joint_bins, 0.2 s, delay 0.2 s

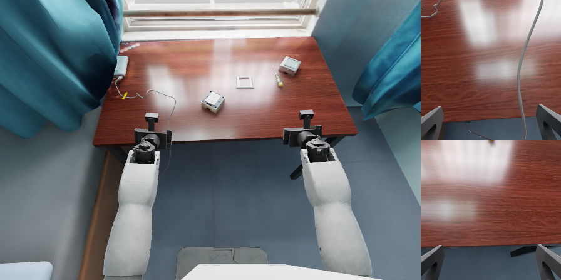R joints 6 -8 0 97 -1 -40 -1, 596 -288 106, 79 -8 -61, -1 -99 13, 89. L joints -6 8 0 -96 1 39 0, 592 284 94, 78 6 -62, -1 -99 -12, 89. Torso joints -201. Base. Head 0 61. Camera 158 61 824, 48 0 -88, 0 -100 0

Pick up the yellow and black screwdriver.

128 128 128 128 128 128 128 253 128 128 128 128 128 128 128 253 128 136 128 128 128 128
